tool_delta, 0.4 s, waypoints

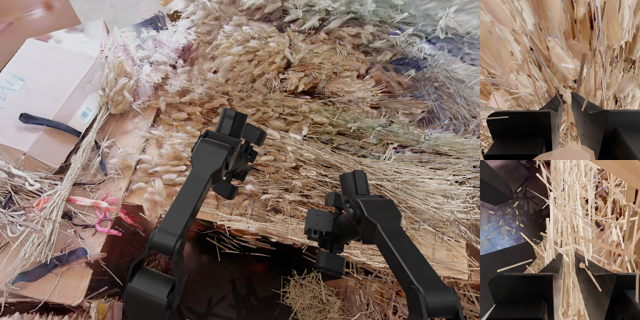R 201 783 172, -24 97 4, 26 2 96, 10. L 23 738 355, 36 87 33, 46 -47 75, 10. Camera 817, 0 90 45, 100 0 0

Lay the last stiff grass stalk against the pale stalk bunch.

R500500500500500500495 L500500501500500500490
